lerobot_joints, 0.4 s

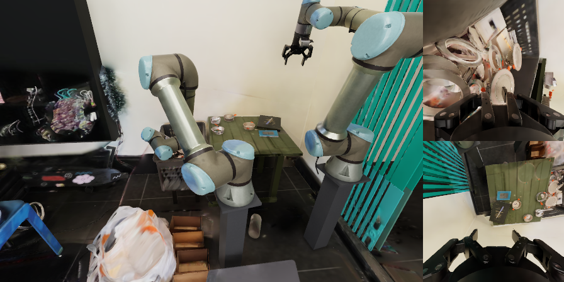R joints 80 -106 97 -99 -94 10, 460 -231 420, 30 -11 -95, 34 94 0, 88. L joints 111 -42 119 -182 -136 161, 526 411 -84, 42 -61 -68, 39 -55 74, 34. Camera -581 531 603, 84 -23 -49, -26 -96 0
{"right_j1.pos": 80.4, "right_j2.pos": -106.0, "right_j3.pos": 96.6, "right_j4.pos": -99.0, "right_j5.pos": -93.8, "right_j6.pos": 10.4, "right_grip.pos": 100, "left_j1.pos": 111.0, "left_j2.pos": -41.9, "left_j3.pos": 119.3, "left_j4.pos": -181.8, "left_j5.pos": -135.8, "left_j6.pos": 160.8, "left_grip.pos": 39}

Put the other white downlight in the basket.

{"right_j1.pos": 80.4, "right_j2.pos": -106.0, "right_j3.pos": 96.6, "right_j4.pos": -99.0, "right_j5.pos": -93.8, "right_j6.pos": 10.4, "right_grip.pos": 100, "left_j1.pos": 112.3, "left_j2.pos": -42.6, "left_j3.pos": 119.6, "left_j4.pos": -180.1, "left_j5.pos": -135.6, "left_j6.pos": 162.7, "left_grip.pos": 84}
